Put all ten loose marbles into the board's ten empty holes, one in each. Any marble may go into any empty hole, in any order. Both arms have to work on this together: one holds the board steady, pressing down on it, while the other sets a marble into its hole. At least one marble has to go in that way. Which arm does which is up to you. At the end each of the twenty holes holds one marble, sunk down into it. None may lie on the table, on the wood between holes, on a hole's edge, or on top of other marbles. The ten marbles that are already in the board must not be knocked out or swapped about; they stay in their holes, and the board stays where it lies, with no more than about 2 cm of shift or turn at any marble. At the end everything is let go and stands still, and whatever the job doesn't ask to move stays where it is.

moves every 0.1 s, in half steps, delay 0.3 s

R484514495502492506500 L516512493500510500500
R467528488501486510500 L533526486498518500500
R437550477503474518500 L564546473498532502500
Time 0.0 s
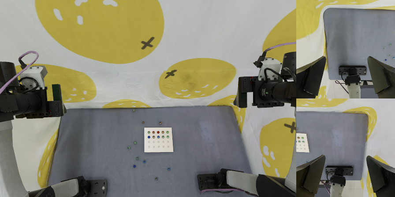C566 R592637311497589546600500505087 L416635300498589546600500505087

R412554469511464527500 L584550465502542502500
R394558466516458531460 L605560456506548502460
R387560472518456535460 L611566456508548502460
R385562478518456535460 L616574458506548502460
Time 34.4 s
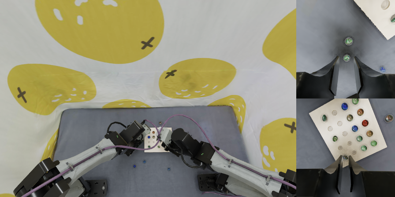C566 R525705280445579527544500590012 L479710278519597517569499428029

R506516494496500494500
R506516496496500494500
R504514496496500496500
R504508496 L504496502
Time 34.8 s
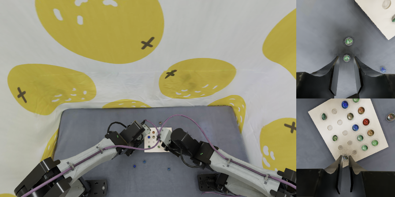C566 R526706280446580527544500590012 L479710278518597517569499428029

R502504498 L502496500
L504496500
L504496502
L502496502
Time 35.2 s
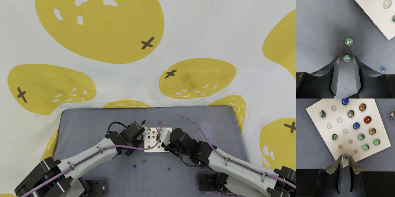C566 R526708279448581526544500590012 L479710278518597517569499428029

L502496502
L502496502
L502496502
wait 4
R500500500500500500514 L500500500500500500478
R500500500500500500506 L500500500500500500478
L500500500500500500487
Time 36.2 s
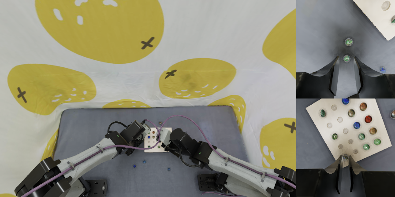C566 R526708279448581525544501590012 L479710278519597517569499428029

L500500500500500500495
L500500500500500500495
L500500500500500500495
hold
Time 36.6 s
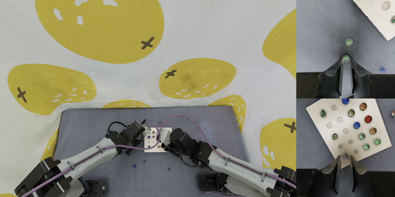C566 R526708279448581525544501590018 L479710278519597517569499428013

R500488500504500504500
R500474500508500508500
R500452498509500513500 L500488500504500496490
R496430500511500515500 L500476500508500492490
R496434472506492502500 L500454500511500491490
R497448444499482486500 L500436498511500489490
R494462422496468472512 L512438499504496492490
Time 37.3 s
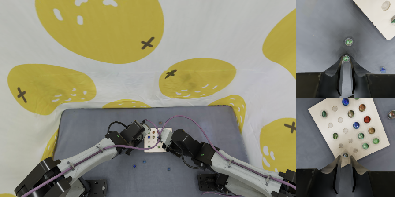C566 R526703279443577529544499590018 L479710278519596518569499428013

R499474416496460464512 L526442501500492498490
R511492416496458458508 L546458507498486500490
R517510417499454452500 L554476505494480502490
R520530425499458454500 L556498499490476505490
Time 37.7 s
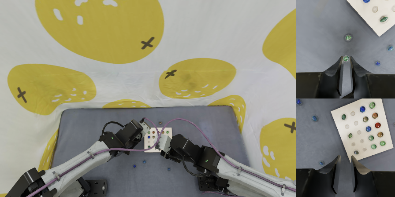C566 R522696269443580517529500596030 L482699280525594523570499429013

R520538433500462458500 L556506501490472507490
R518540461502474468500 L558510505494472506490
R513534481503484478500 L562512507496472506490
R506520498505492488500 L558522507496474506490
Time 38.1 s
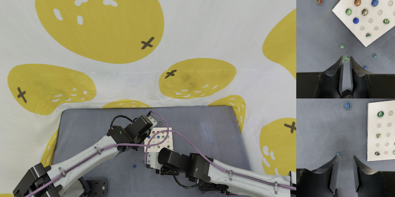C566 R522702255458591501504501600030 L492696283523594523576497435013

R502512504506496494500 L556530507496474506490
R500504504506496498500 L538542500496480506490
R502502504506498498500 L524546497496486506490
R506502502506498496500 L510540493498490504490
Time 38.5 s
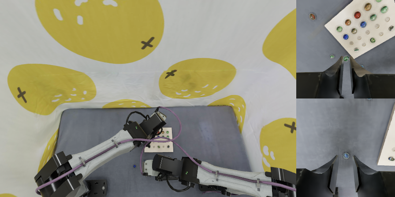C566 R524707252466594498498502600030 L503697286520595524583497444013

R508502500504498496500 L508530496502494502490
R508502500504498496500 L510518499
R508502500504498494500 L508518496
R508502500504498496500 L506518492
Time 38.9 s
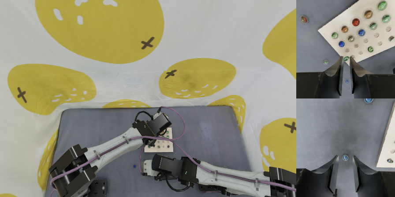C566 R523707252465594498497501600030 L504702286516596523586498449013

R508500502504500496500 L504518492
R508500502 L503518490
R508500502 L503518490
R506500500 L500518492
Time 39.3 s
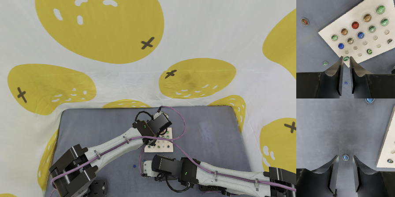C566 R523707252466594499496500600030 L505702287517596524586497449013

R506500498 L498516494
R506500498 L496508498
R504500498
hold
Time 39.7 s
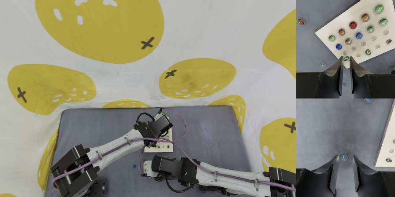C566 R523707253466594500497499600030 L506704286516596524586498449013

hold
hold
hold
R504504498500500498500 L498502498
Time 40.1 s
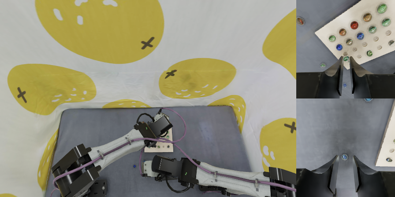C566 R524707253466594500496499600030 L505705286516596524587499450013

R508508498498500496500 L496506496498500502490
R512514497498500494500 L496512496496500504490
R514518497498500492500 L496514496
R514520497499500490500 L496516496496500504490
R512520499497500490500 L496516496496500504490
R508518498498500492500 L498514498
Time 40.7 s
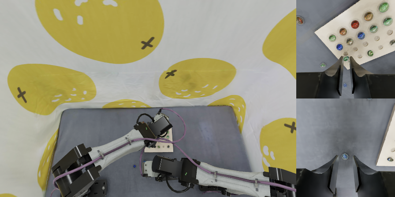C566 R524708252467595500496499600030 L505705285515596524587499450013

R506514500498500494500 L498512498
R504510500 L498508498
R502508500 L498506498
R502506500 L498506498
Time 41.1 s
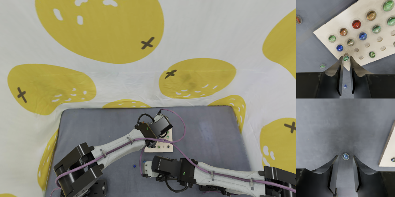C566 R526710252471596499496500600030 L504707285513596523587500450013

R502506500 L500504498
R502506500 L500504498
R502506500
hold
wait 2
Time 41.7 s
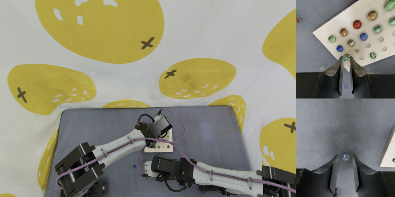C566 R526711252472596499496500600030 L504708285513597522587500450013

hold
R500500500500500500478 L500500500498500500514
R500500500500500500478 L500500500498500500506
R500500500500500500487
R500500500500500500495
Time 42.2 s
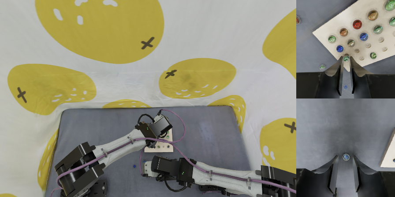C566 R526711252473596499496500600021 L504708285513597522587500450014

R500500500500500500495
R500500500500500500495
hold
R500488500502500506490 L502484500502502498500
